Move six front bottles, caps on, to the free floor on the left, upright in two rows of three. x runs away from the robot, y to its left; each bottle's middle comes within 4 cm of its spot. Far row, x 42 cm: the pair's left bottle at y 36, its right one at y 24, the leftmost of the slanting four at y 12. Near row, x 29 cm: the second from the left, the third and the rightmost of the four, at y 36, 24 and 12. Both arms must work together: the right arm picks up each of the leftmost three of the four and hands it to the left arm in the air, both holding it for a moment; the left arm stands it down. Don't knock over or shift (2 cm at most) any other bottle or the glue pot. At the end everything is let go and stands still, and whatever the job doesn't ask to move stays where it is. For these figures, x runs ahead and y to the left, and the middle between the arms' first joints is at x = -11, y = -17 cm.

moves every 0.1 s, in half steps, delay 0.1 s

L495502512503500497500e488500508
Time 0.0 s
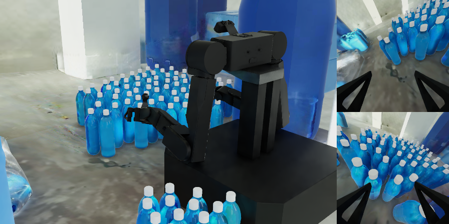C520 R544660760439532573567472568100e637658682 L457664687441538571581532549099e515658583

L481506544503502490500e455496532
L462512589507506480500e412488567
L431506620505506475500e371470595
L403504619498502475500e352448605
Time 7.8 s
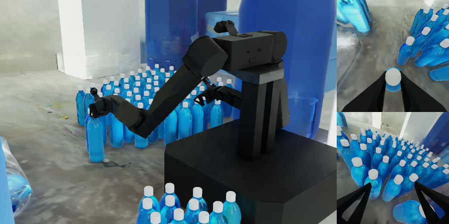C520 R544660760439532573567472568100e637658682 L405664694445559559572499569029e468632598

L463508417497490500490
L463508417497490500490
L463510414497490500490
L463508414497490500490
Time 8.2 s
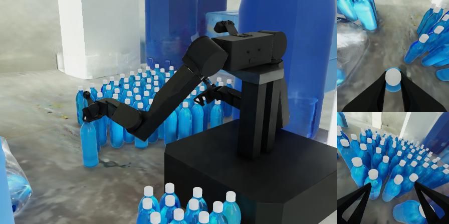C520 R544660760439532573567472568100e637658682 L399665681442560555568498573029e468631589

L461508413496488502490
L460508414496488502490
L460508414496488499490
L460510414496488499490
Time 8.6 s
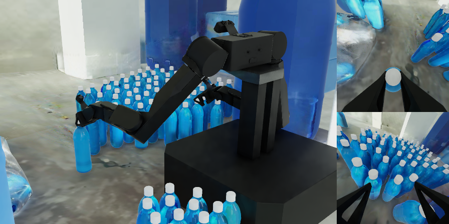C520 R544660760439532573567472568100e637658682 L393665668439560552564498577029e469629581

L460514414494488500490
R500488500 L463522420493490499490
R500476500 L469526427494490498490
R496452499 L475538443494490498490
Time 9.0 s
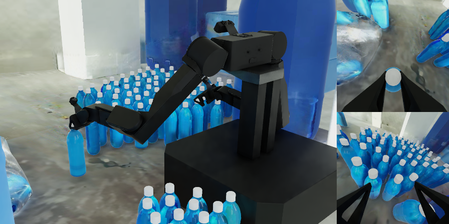C520 R545660760440534573567472569100e636658682 L388665658437559549560498580029e469627576

R492430501500498503500 L482548453494492498490
R470438498493494502500 L487550463494494498490
R459460497487490500500 L493552471494496498490
R442490491480486496465 L500546479494498498490
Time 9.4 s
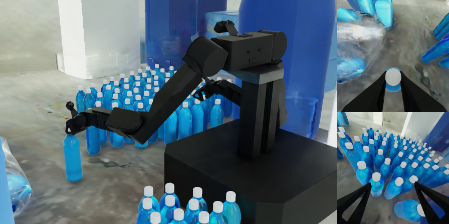C520 R542653759439539569565475572100e633659686 L385669654435559548558498581029e469627576

R433510483475486495465 L503540481493498496490
R423522480472486493478 L501532480494498498536
R421532479469486490500 L498526480494498498536
R424530481472486487500 L504516477494498498532
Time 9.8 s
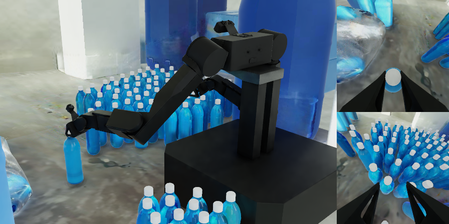C520 R528655755436556553556488582063e622659693 L385670655434557549558497581053e469627576

R428530484473488485500 L510516469491498495511
R433526483476490488500 L519502461490498494500
R445522485482492490500 L526502454488496493500
R462518489488494493500 L526514457490498494500
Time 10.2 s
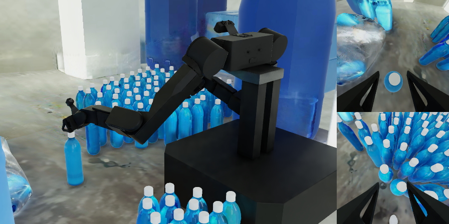C520 R517659753438568539550496586063e612658698 L386662654433557549558498581063e469626574

R474516491491496495500 L525520464491500492500
R478510492493496496500 L522526464489498491500
R479508490493496496500 L519526461490498494500
R480504493495498496500 L517530464490498494500
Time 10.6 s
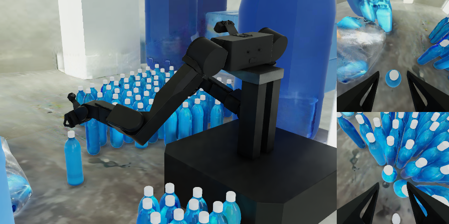C520 R515661752440571535549498587063e608657700 L388656653434556550559498581063e470625570

R482504493 L515538463489498491500
R482504493496498499500 L514540465489496491500
R487506494 L512538463489496491500
R487504497497498497500 L514538465489498491500
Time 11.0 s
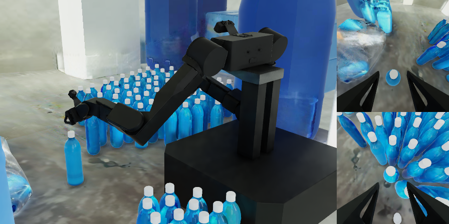C520 R513662751440573534548499588063e606657700 L389653652433556550559498581063e470624568

R485504496 L512540463489498491500
R487502497 L510546464488496493500
R490500494 L509552468489496491500
R491502495 L509554468488496490500
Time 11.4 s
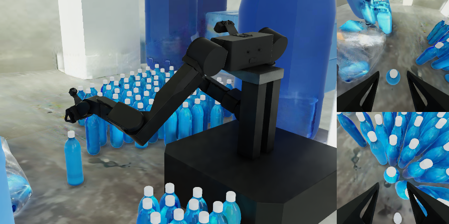C520 R512662751441574533548499588063e605656701 L390651651433555550559498581063e470623567

R491502495 L509556468488496490500
R491502495 L507554470489498491500
R491500495 L507554470488498493500
R494500498 L503544471491496492500
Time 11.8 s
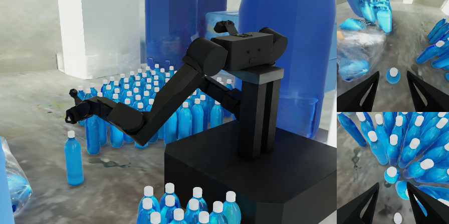C520 R511663751441574532548500588063e605656701 L391653650434557549559498581063e471623566

L500528482494496495500
L499516492
L501510496
L503510497
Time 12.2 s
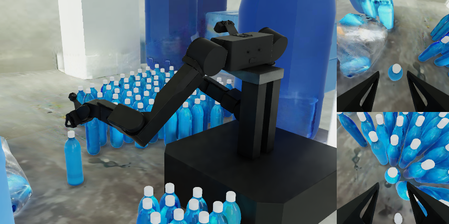C520 R511663751441574532547500588063e604656701 L391657648435560547557499582063e471623566

L501506498
L501506498
hold
hold
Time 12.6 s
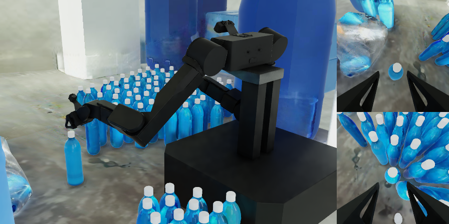C520 R511663751441574532547500588063e604656701 L391657647435560546557499582063e471624567

hold
L510512522500504500500e501508511
L540544577500510494500e501532545
L582572660502520488500e503562599
L638578762510536485500e510584660
L603538695511528491500e507556616
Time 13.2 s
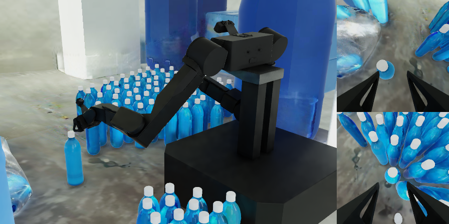C520 R511663751441574532547500588063e604656701 L401669664442564550564499577063e472629576

L621512714509530495500e508540634
L645482747506538505500e511524668
L632472723510536501500e510520647
L675444740514542502500e526512660
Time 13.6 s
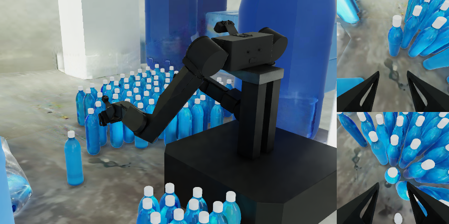C520 R511663751441574532547500588063e604656701 L435673716462563568584492554063e475638606

L654434699506536515500e522488649
L671414711510540516500e524478661
L628418649514530509500e521484609
L557450569508514506500e510486553
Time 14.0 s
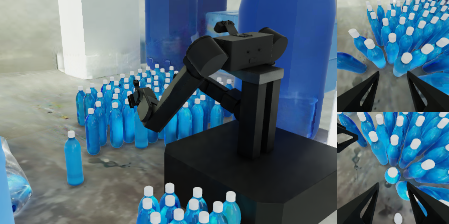C520 R511663751441574532547500588063e604656701 L465662749475557578594497533063e479638630

L492486509e497492510
L494488508
L497482510
L497482510
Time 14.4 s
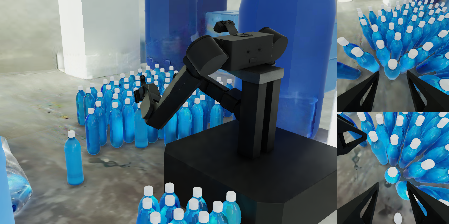C520 R511663751441574532547500588063e604656701 L464662748474558577594498534063e480637634

L497482510
L497482510
L496486507
L499494502
hold
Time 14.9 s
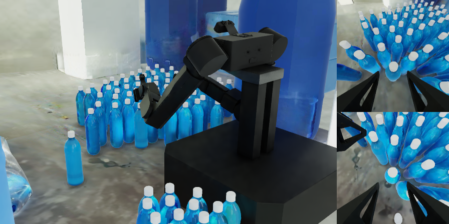C520 R511663751441574532547500588063e604656701 L463660749473557578594499534063e480637635

hold
L500506506
L498512512
L493528520
L497534531
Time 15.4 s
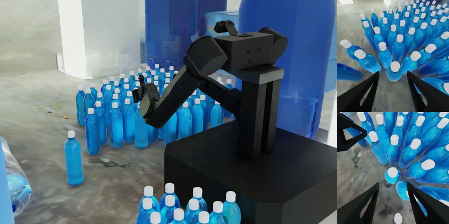C520 R511663751441574532547500588063e604656701 L461662750472557577594500534063e480636636

L499542536
L496548533
L494544529
L494538523
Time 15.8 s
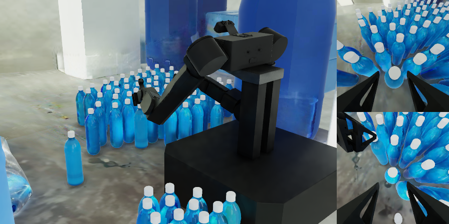C520 R511663751441574532547500588063e604656701 L460669756472556578594500534063e482634642

L499526517
L503518513
L506508508500500497460
L508502506500500497460
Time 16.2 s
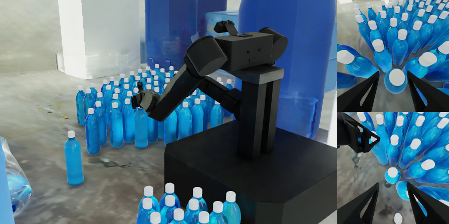C520 R511663751441574532547500588063e604656701 L458674758471557577594501535050e483633646

L509496508500502497460
L506498505501500498471
L503498505501500498472
L505498504501500498472
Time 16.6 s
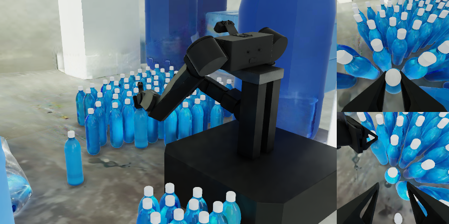C520 R511663751441574532547500588063e604656701 L459674759472557577594501534030e483633646

L505498504501500498472
L503488503
L503478503
L503452503
L502428504
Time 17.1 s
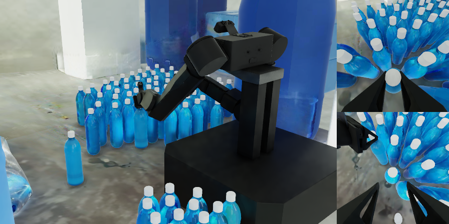C520 R511663751441574532547500588063e604656701 L460674758472560575594500535030e483632646

L503420513509502502490
L497418516513502503490
L497430519515502504490
L495436519515502504490
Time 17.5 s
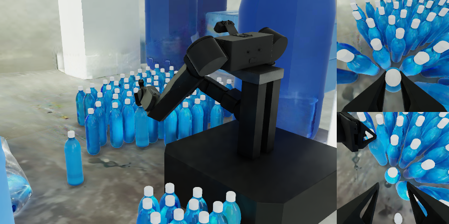C520 R511663751441574532547500588063e604656701 L461671757473563573594500534029e482632645

L492442516513502503490
L492444516513502503490
L490444515512500505490
L490444515512500505490
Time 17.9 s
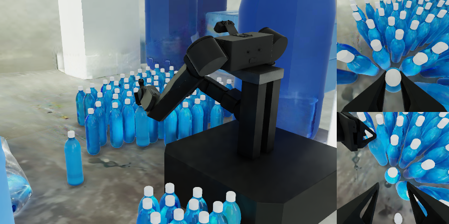C520 R511663751441574532547500588063e604656701 L461669757473562574594500534029e482632645

L493450515510502503490
L493462512507500504490
L489476507
L496492502
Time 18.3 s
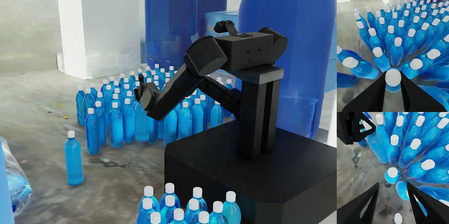C520 R511663751441574532547500588063e604656701 L461663759473558577594499533029e481632645

hold
L498504499
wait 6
L500504497
L500504497
R492506504 L496504492
R486514507 L494504485
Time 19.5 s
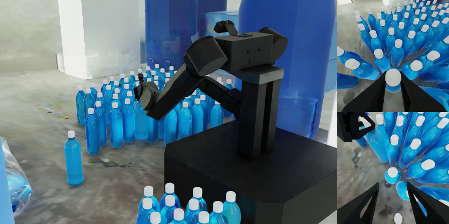C520 R511663751441574532547500588063e603656701 L460663759473558577594500534029e481632644

R470532514 L484504466500496500490
R459544518 L481504451500494497490
R460548516 L477508437500492497490
R467544514 L474506431500492497490
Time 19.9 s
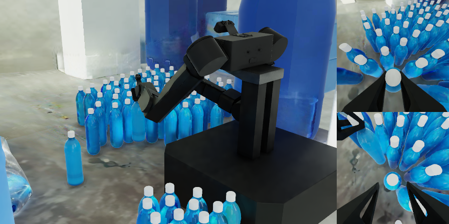C520 R504669754440573532547500588063e600655703 L455663752469559575592500538029e479633638

R478532510 L475502430501494498490
R485522506 L474498431501494498490
R492508501498498499460e498494514 L473500433501492498490
R497504500498500499460e504494514 L474502434501492498490
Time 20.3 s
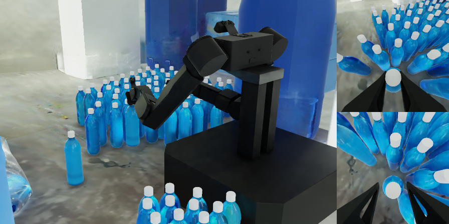C520 R501673755441574531547501588050e597654705 L447663738464559572590501544029e476636627

R500490503501500498460 L476504433501492496490
R508482506501500498471 L475506430501492496490
R505456507503500500471 L471504429500492497490
R505432507503500503471 L471506429500492497490
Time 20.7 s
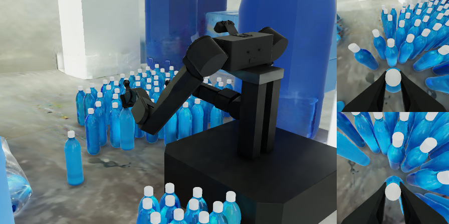C520 R501673755443577530547501588030e597653706 L441664726460559570587501549029e474638617

R491418498505494507490 L468504429500492497490
R480406493508488512490 L470506430501492496490
R465408479510480513490 L468506429500492497490
R459416465513474513490 L468508426500492497490
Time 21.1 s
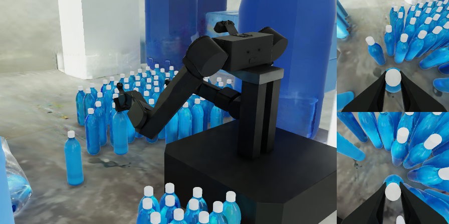C520 R501670750444580524542503591030e597653706 L434664715457559568584501554029e473637607

R459428453511470512490 L468506426500492497490
R460438445507468511490e491484526 L465506426500492497490
R458440444507466511490e488482529 L465506429500492497490
R458436447509466511490 L464506428498490499490
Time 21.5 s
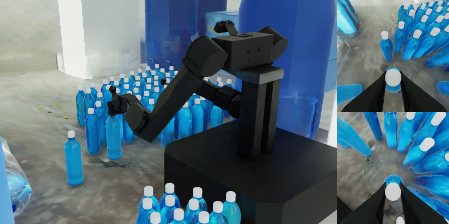C520 R495667738440579510522504598030e596652708 L427665703453560565581500559029e472636598

R459438453508468509490 L465506426498490499490
R457440446507468511490 L466508425500492497490
R452446442507468511490 L465508424500492497490
R453452437502466510490e467476527 L460508423498490499490
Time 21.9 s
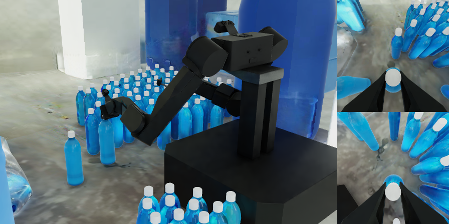C520 R490664726439579498499502600030e593649711 L419665690449560562577500564029e472635589

R457456443501470508490e468474528 L462506427498490499490
R463458456506474508490 L464508428498492499490
R472464477505484507490 L470510436498492499490
R472462477502488510490 L472514440497492497490
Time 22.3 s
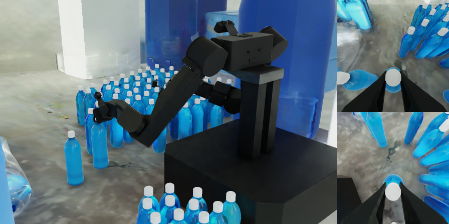C520 R485663715442580486479502598030e588646715 L412665678445559559573500568029e472632581

R474460481501490511490e483482520 L480522452498494496490
R476458488501494511490e486480523 L482532459497494497490
R482458503505496509490 L489542467495496496490
R488462514504500508490 L492546472495496496490
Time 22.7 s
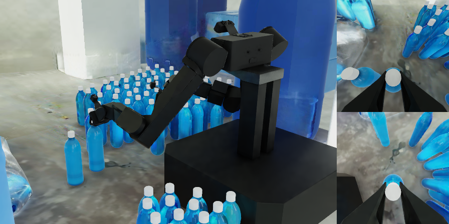C520 R483662710442579482474503597030e587645716 L409667674444559558572500570029e472631578

R490462512504500508490 L496544476495496496490
R489464507502500510490 L503544484497498495490
R489466507502500510490 L507538488
R493472502501500508490e501488517 L509534489497500495490
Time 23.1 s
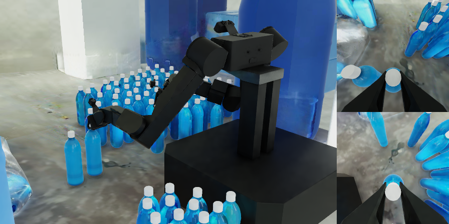C520 R482660712441579483474501597030e587643718 L407671672443559557571500571029e473632578

R496480502e501490517 L509528489497500495536
R500492500 L509526489497500495536
L509524486495500496532
R501504498 L511532483494500495511
